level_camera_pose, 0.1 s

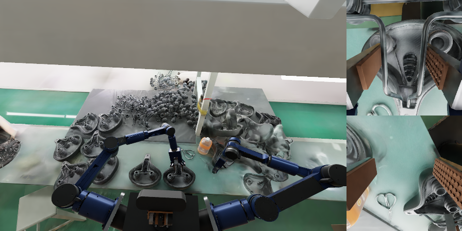R 326 1030 338, -8 99 -11, -62 -14 -77, 68. L 69 1084 343, 20 85 -48, -98 22 -3, 49. Camera 1224, 2 79 62, 100 -3 0
R582758335492599489438486423068 L517771336520585452402522497049

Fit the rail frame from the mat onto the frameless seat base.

R582758335492599489438486423070 L517771336520585452402522497004
